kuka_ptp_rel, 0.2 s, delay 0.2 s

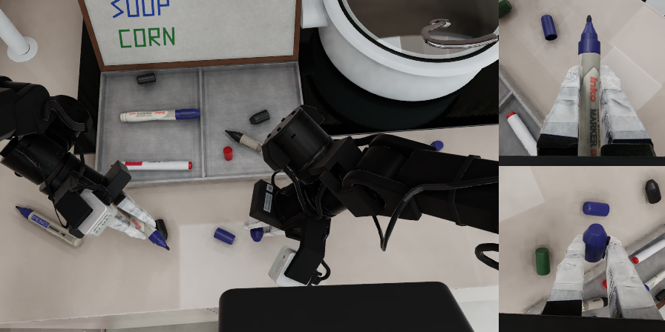R joints 50 115 -80 29 20 -113, 224 22 85, -11 54 -84, 27 82 50, 18. L joints -7 117 -75 67 -45 144, 236 186 83, -39 -66 -64, -71 66 -25, 16. Camera 99 39 684, 35 -1 -94, -3 -100 0

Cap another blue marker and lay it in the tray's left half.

R: PTP_REL {A1 0.68, A2 1.84, A3 -0.72, A4 -1.34, A5 5.50, A6 -5.26}
R: GRIP(0.0)
L: PTP_REL {A1 0.31, A2 -0.02, A3 0.25, A4 -0.14, A5 -0.06, A6 0.39}
L: GRIP(0.0)
